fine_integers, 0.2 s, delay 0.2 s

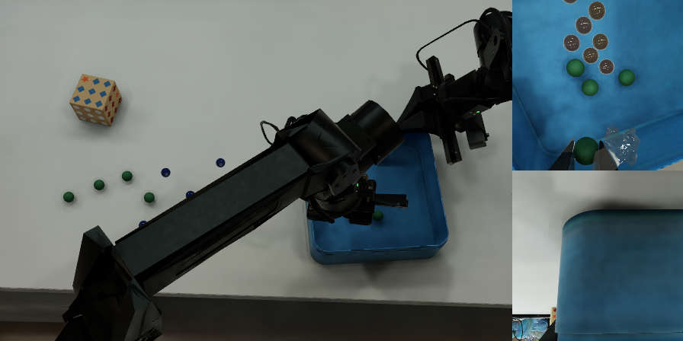R 458 -193 56, -5 66 -75, -100 -7 1, 3. L 313 -104 79, 7 -23 -97, -19 -96 21, 15. Camera 26 0 872, 40 3 -91, 2 -100 -2
45832,-19291,5561,-18714,17500,7172,266,31337,-10362,7925,29023,-2608,1300,1501

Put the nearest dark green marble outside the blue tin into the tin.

45850,-19292,5561,-18709,17496,7170,16,31360,-14496,4847,28777,-2458,1471,0
